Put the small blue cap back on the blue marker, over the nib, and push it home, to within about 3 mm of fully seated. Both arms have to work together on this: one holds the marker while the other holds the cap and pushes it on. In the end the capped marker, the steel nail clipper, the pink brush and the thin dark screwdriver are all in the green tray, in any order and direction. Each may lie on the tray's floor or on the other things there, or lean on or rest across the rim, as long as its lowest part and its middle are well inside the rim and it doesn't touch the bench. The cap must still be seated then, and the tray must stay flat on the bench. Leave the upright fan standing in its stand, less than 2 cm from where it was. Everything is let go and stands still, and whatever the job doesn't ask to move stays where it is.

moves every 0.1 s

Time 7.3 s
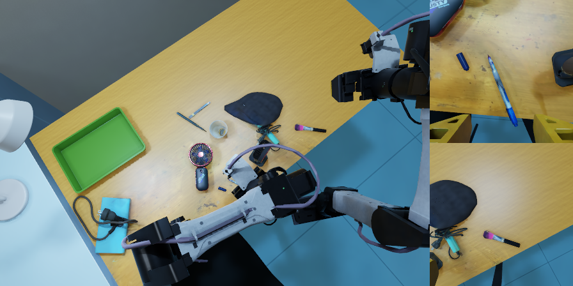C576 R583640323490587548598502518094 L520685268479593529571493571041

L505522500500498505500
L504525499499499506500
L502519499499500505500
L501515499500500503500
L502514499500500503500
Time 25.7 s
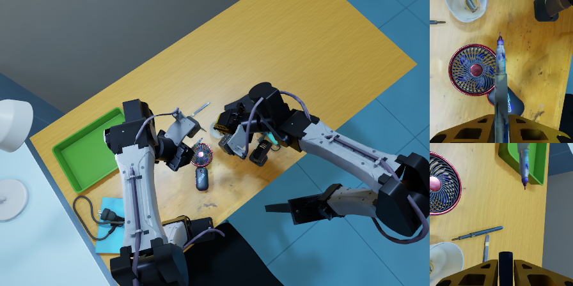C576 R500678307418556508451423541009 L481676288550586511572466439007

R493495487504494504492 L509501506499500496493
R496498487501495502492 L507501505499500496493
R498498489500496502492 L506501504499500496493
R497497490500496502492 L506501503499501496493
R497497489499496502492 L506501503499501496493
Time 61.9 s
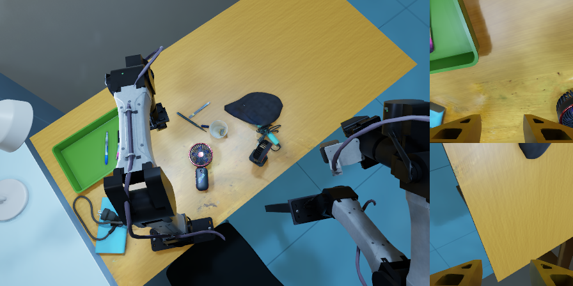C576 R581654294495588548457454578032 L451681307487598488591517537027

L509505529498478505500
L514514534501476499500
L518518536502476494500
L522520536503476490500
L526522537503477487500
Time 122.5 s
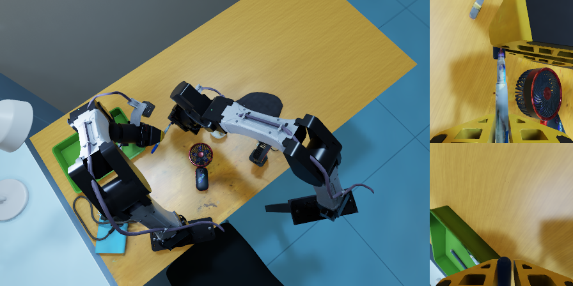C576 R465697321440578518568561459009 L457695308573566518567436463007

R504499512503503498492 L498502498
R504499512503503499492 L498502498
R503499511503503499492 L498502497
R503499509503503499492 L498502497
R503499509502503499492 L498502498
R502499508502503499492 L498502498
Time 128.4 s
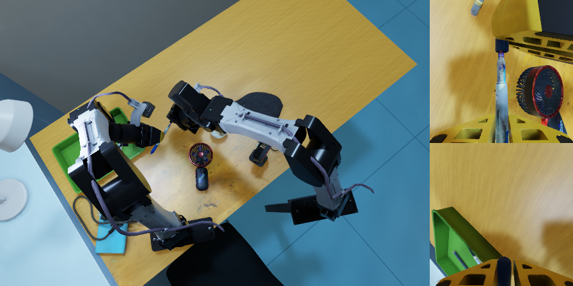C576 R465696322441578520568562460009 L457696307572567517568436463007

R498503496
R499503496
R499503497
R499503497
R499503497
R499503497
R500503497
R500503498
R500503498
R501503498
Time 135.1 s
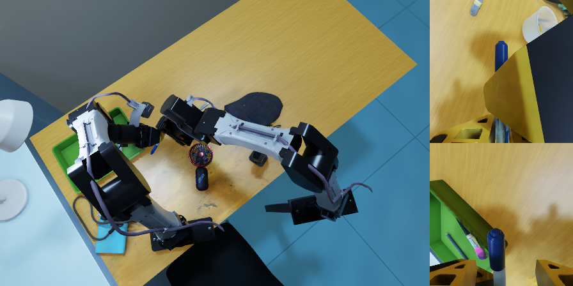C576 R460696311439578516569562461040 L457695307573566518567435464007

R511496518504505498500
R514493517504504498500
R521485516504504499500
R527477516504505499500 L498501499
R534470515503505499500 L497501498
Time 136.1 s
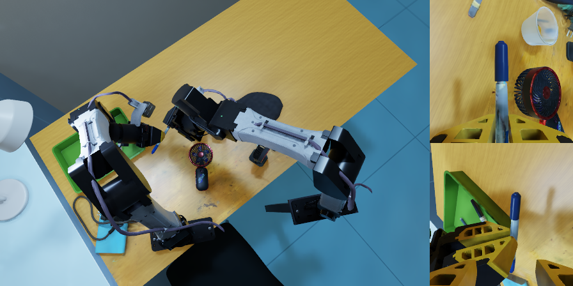C576 R468682311436576514568564464040 L457695307573566517567435463007

R516511518503507495500 L498502499
R515509519503507495500 L498501499
R513507517503506496500
R509504513503505497500
R506503508502504498500
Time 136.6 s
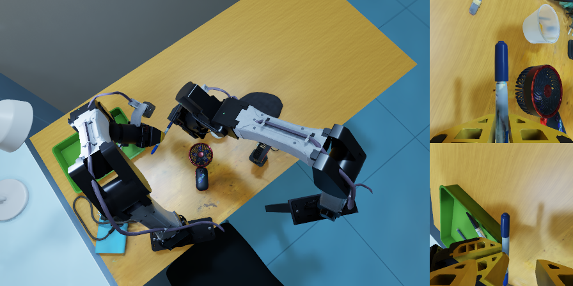C576 R471685314439577518568562462040 L457696307573567517567436463007

R503501504
R501500502
hold
hold
hold
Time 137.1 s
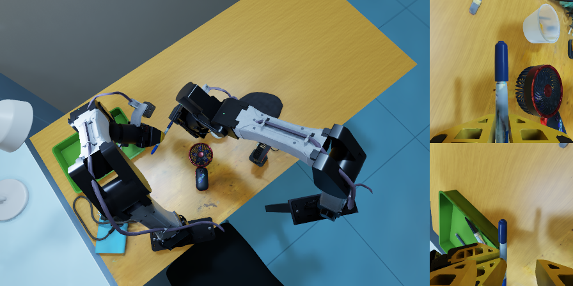C576 R471685315440578519568562461040 L457696307573567517567436463007

hold
hold
hold
hold
hold
R511500505501500498500 L495501502503497500494
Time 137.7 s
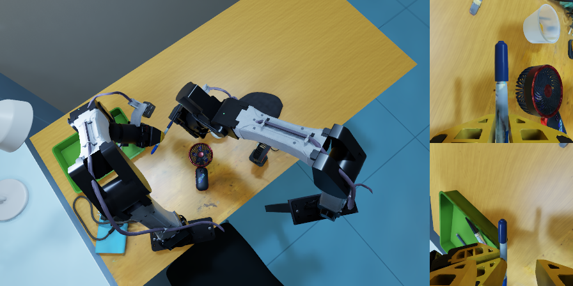C576 R472685315440578520568562461040 L457696307572567517568436463007

R522500509502502496500 L490501504506494501494
R532500514503502494500 L485499503509490501494
R537500515505502492500 L485496500510486499494
R539502514505502491500 L483494499511485499494
R540504512505501490500 L482494500511484499494
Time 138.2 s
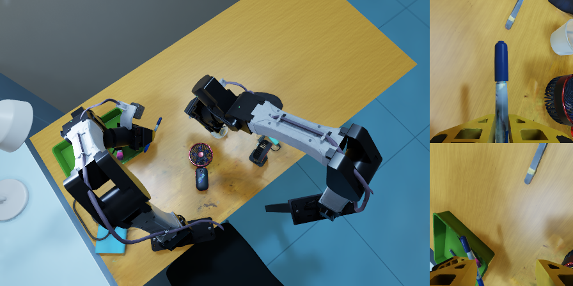C576 R483685320446581524570558458040 L449697310565568534576447462007

R540505511505501490500 L480496499509485501494
R540505511505501490500 L479498497508485501494
R538504509505501491500 L477501496506486503494
R535504507504500491500 L476504495503487504494
R527504504503500492500 L475506495502488505494
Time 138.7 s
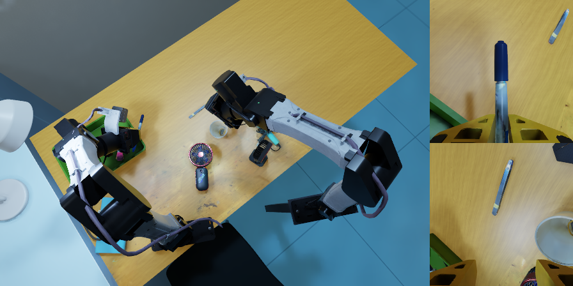C576 R500686324457585530574553457040 L435697312548568555588462471007

R519504503503499493500 L473508493500488506494
R515504502502499494500 L472509491499488507494
R514505501501499495500 L471508490499487507494
R515504501501499495500 L471507489499487508494
R515504501501499495500 L471506488499487508494
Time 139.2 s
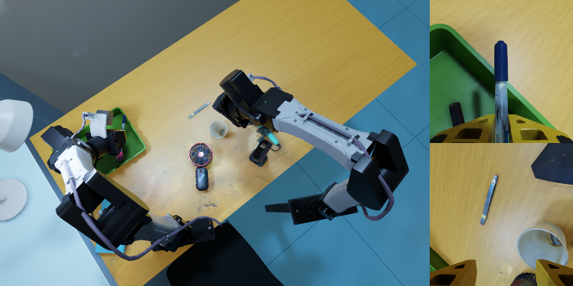C576 R506687325461586532576550458040 L421699311529571564596477482007

R515503501501499495500 L471506487499486507494
R514504501501499495500 L471506486499486507494
R510504500501499496500 L471505485499486507494
R506503499501499496500 L471505485499486507494
R504503499500499497500 L475511485497487506494
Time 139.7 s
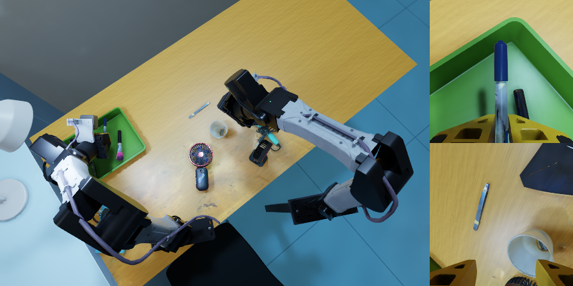C576 R509687326463587533576548457040 L406700309508571570600492497007

R503502499500498497500 L479518485495488504494
R502502499 L489517486495492501494
R502502500 L495523487493494499494
L499529489491495497494
L501531490491496497494
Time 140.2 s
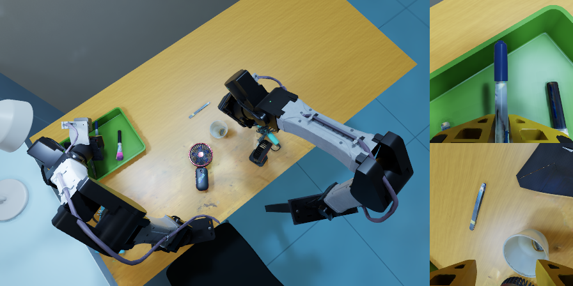C576 R510687325464588532578547459040 L401703307498574567600498505007

L503532491490497496494
L504528492491497496494
L505526492491498496494
L505522494492498496494
L506520496491499497494
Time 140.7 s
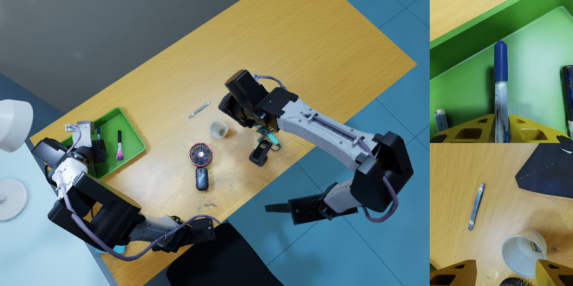C576 R510687325465588532578547459040 L400709305497579561600498508007

L506519497490500497494
L504516497490500497494
L502515498491499498494
L502512498493499498494
L504511498495499498494
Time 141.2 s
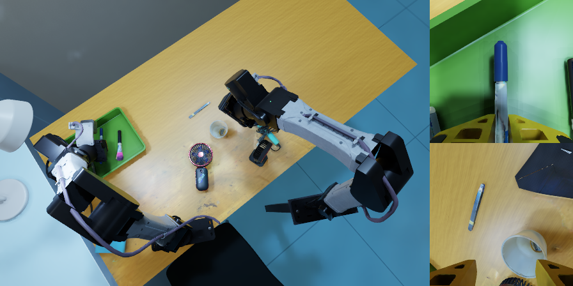C576 R510687325465588532578547459040 L400712305498584554600497508007

L504510498496500498494
L504510498497500498494
L504509498497500497494
L504509498497500497494
L504508499498500498494
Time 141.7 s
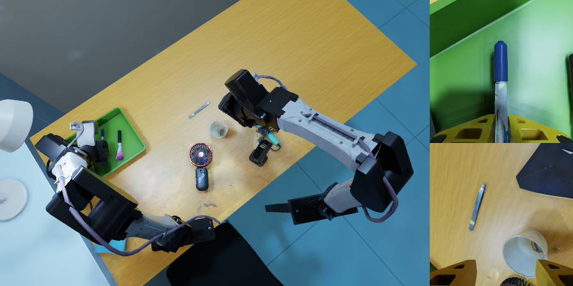C576 R510687325464588532578547459040 L401713304499585553600496508007

L502504500
L501502500
hold
hold
hold
hold
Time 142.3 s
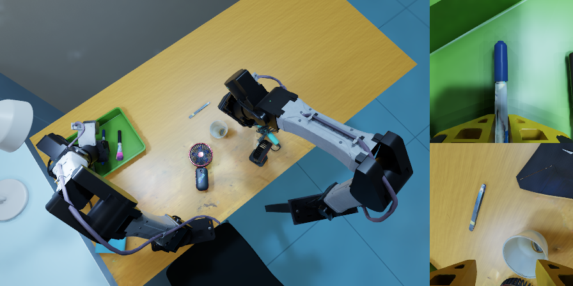C576 R510687326465588532578547459040 L401714304500585552600496508007

hold
hold
L501500499500499500524
L501500499500499500524
L501500499500500500516
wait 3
L501480496
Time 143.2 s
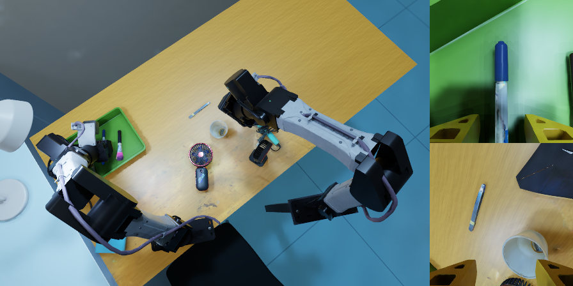C576 R510687326465588532578547459040 L401714304500586552600495508029

L502459493
L510449500501505502500
L512441514506510507500
L522455519506514507500
L533471521505517505500
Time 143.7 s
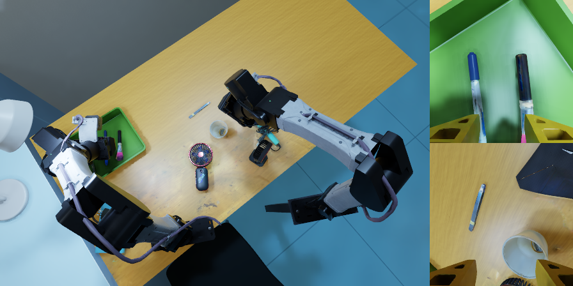C576 R510687326465588532578547459040 L408703303505587549600493502029

L537479520504517503500
L540481516504517502500
L543483513504517502500
L546485510504517501500
L547486508503518500500
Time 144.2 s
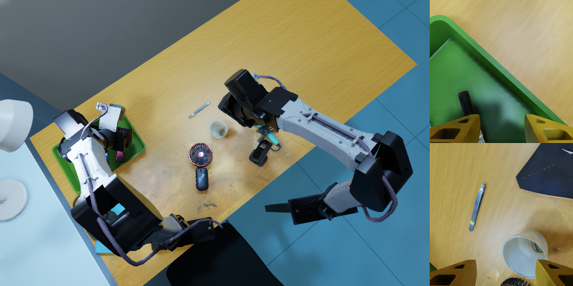C576 R510687326465588532578547459040 L426699312514586548598496478029

L547487507503518499500
L547487507504518499500
L548487507504518499500
L548487507504518499500
L547487508504518499500
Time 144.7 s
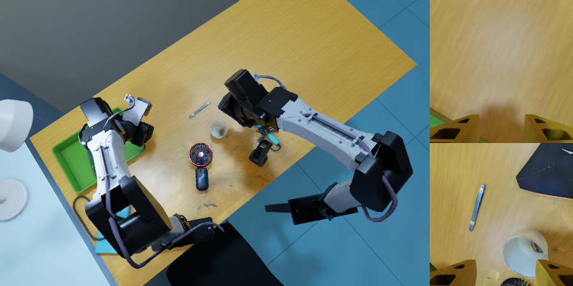C576 R510687326465588532578547459040 L444697316524586545590497456029

L546488510503518499500
L545489511503518499500
L542488517503517499500
L538487523504515499500
L534489530504514498500
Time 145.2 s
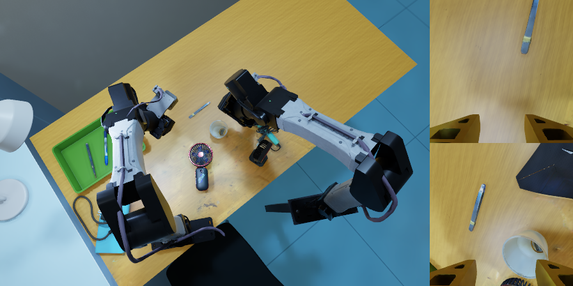C576 R510687326465588532578547459040 L459695321533586540579498439029

L532494531502512498500
L522496522501508498500
L521497518501507498500
L520497516502506498500
L521498517501506498500
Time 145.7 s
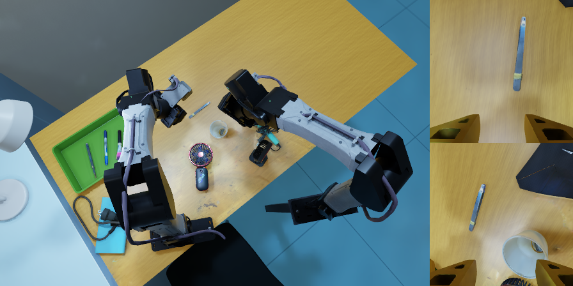C576 R510687326465588532578547459040 L469696330537585536571499429029

L517497514501505498500
L511499509502503498500
L507501503502502498500
L506504500
L507507495
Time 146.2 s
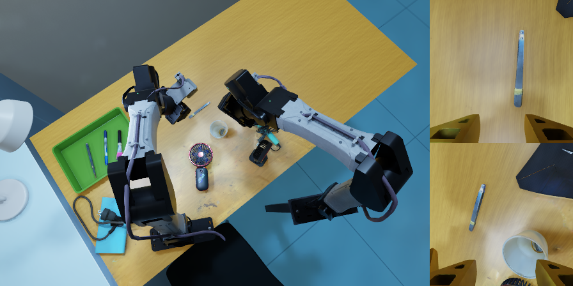C576 R510687326465588532578547459040 L473697333538585536568501426029

L508508493499502497500
L508507494499502497500
L508507494500502497500
L508505495500502497500
L507502495499501497500
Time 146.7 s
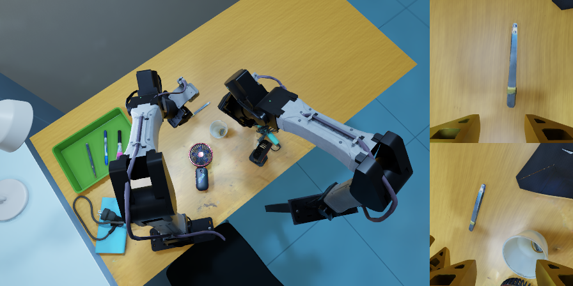C576 R510687326465588532578547459040 L474700331539585535567500426029

L506498498
L506498498
L506498498
L505498498
L505498498
L503499499
L502499499
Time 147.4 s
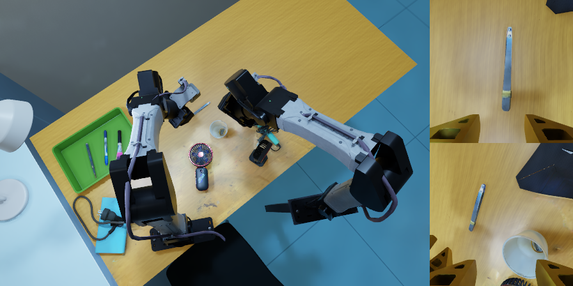C576 R510687326465588532578547459040 L475700331541584535567498426029

hold
hold
hold
L506508503501502501500
L511518506501503501500
L515526508500504500500
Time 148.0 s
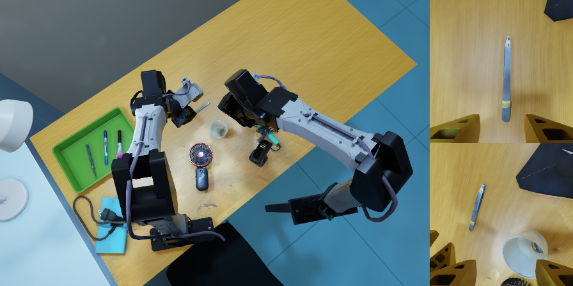C576 R510687326465588532578547459040 L478701333542583536565501424029

L512531506497502500500
L510531503496501500500
L506522502497500500500
L504518503
L503517503
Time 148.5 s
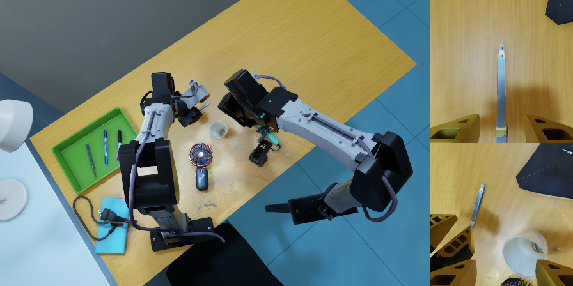C576 R510687326465588532578547459040 L482709335543583535563500422029

L503518503
L503518501497499501500
L502518501497499501500
L501518502
L500518502
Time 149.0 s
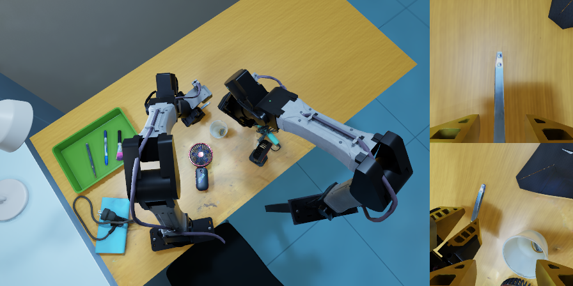C576 R510687326465588532578547459040 L484712336544583534563499422029

L500516501
L499512500
L498510500
L497510500
L497510500
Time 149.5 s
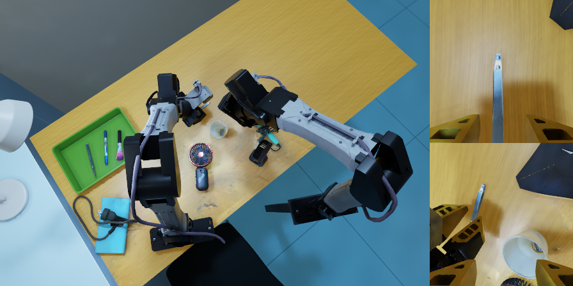C576 R510687326465588532578547459040 L485713336544583534563498422029

L497510500
L497508500
L497505501
L498502501
hold
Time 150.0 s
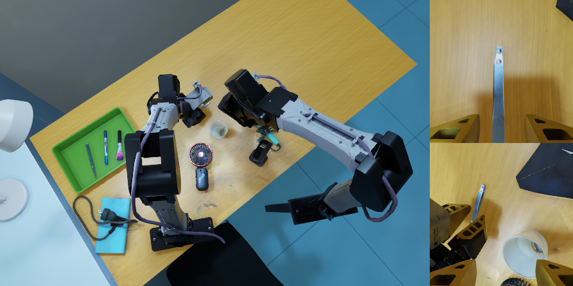C576 R510687326465588532578547459040 L484716336543584533563498423029

hold
hold
L499501501500500501491
L499502501500500501491
L500502500500500500488
L501502499500501500492
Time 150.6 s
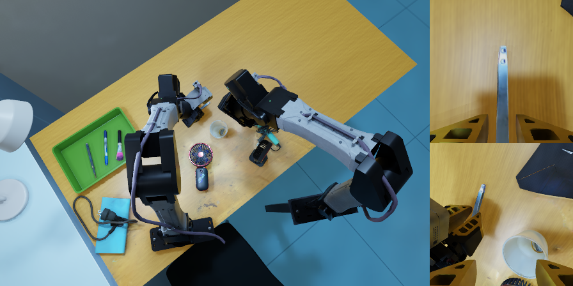C576 R510687326465588532578547459040 L484716337542584534564499423017

L501502499500501500483
L501502498499501500486
L501502498499500500493
L501502498499500499493
L501502498499500500493
L501502498
L501502498
L491485493
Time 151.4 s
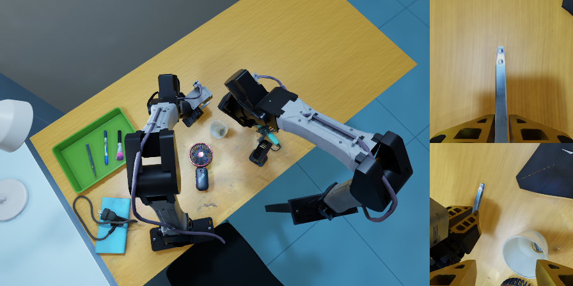C576 R510687326465588532578547459040 L484716337542584534564499423008

L481468488
L470458487501497500493
L461450498507494500493
L457450507510491501493
L457455508510490501493
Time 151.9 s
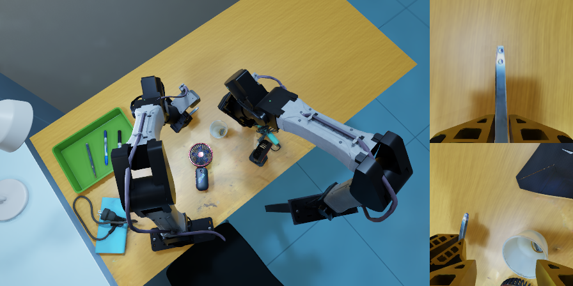C576 R510687326465588532578547459040 L473709328540587529569492428008

L456463509510488501493
L453467509509486502493
L452470507508484502493
L451473506508483502493
L450473504507482502493
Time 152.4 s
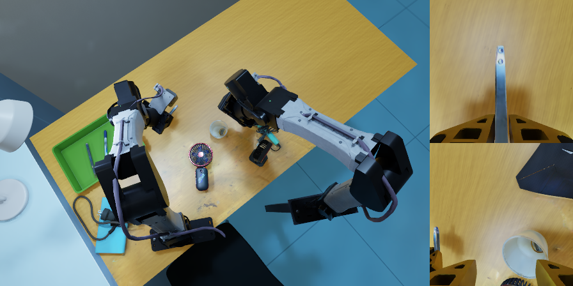C576 R510687326465588532578547459040 L456707327534587537582493443008

L449474502507482503493
L450474501507482503493
L449474499508482504493
L449474497508481504493
L450475494507481504493
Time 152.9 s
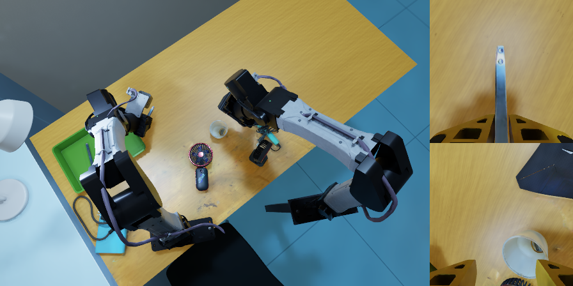C576 R510687326465588532578547459040 L438706324523587544593494463008

L452477490506481503493
L453479487505482503493
L453479485505482503493
L453479484505481504493
L454479482505481504493
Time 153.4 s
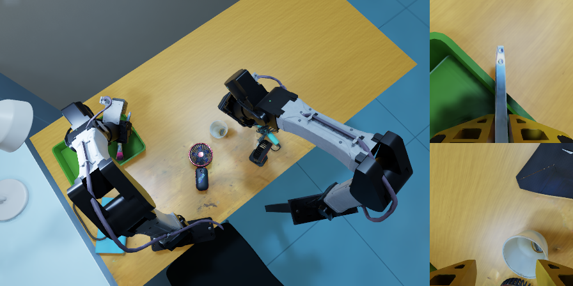C576 R510687326465588532578547459040 L423705318513587548598495483008

L455479480505481504493
L456479478505481504493
L457479476505482505493
L458481475504482505493
L458483474504482505493
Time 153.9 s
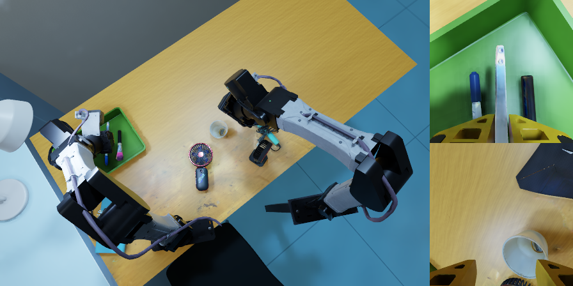C576 R510687326465588532578547459040 L407705308500587550600496508008

L463490477504484505493
L468497479504486504493
L478498485503489503493
L484499489502492502493
L489501493502495502493
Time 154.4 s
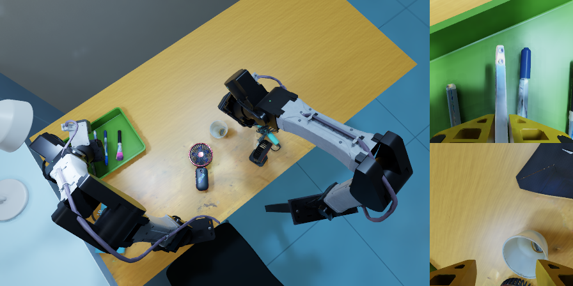C576 R510687326465588532578547459040 L398707302490585551598498522008

L490503494502496502493
L492506493501496501493
L493507494501497501493
L493507494501497501493
L492507494501497501493
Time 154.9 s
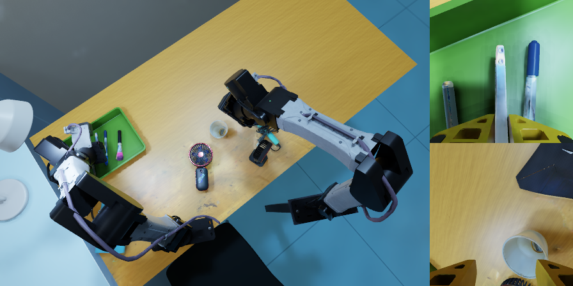C576 R510687326465588532578547459040 L398711301490585551597498523008

L492503494501497501493
L492499495501497501493
L492495496501497502517
L492494497502497502517
L491480495502497502512
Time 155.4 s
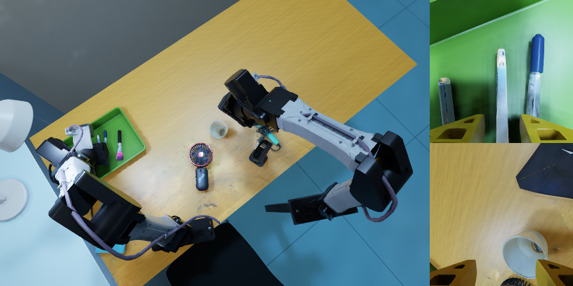C576 R510687326465588532578547459040 L398713300490586551597498524023

L491466492501497502500
L491449491502498503500
L486429497505499507500
L483428500507500510500
L486437500507500510500
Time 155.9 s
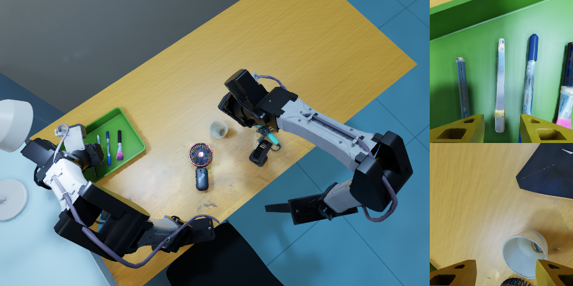C576 R510687326465588532578547459040 L399702296492588548596494527023

L490457500505501507500
L492470501504501506500
L491475502504501506500
L492476502504501506500
L492476502505501506500
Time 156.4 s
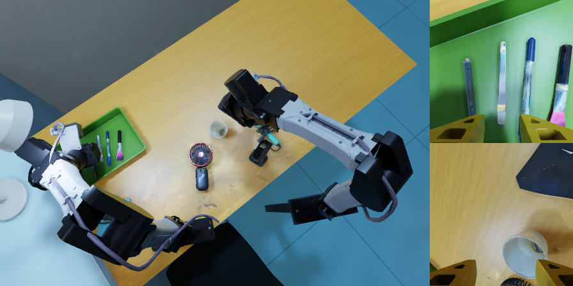C576 R510687326465588532578547459040 L399698295491587548596495526023

L492476502505501506500
L493479503504500505500
L496485503503501503500
L499494502
hold
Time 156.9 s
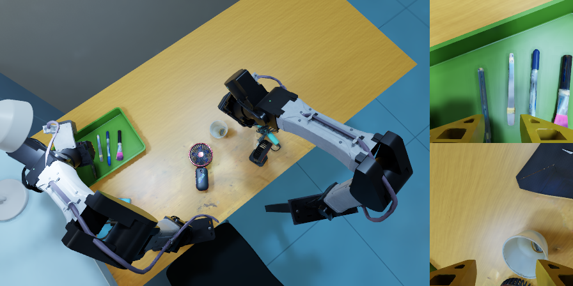C576 R510687326465588532578547459040 L396691296487585551597500526023

hold
hold
hold
hold
hold
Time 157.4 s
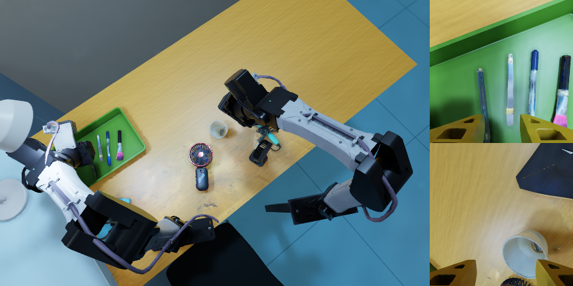C576 R510687326465588532578547459040 L397691296487585552597499525023

hold
hold
hold
hold
hold
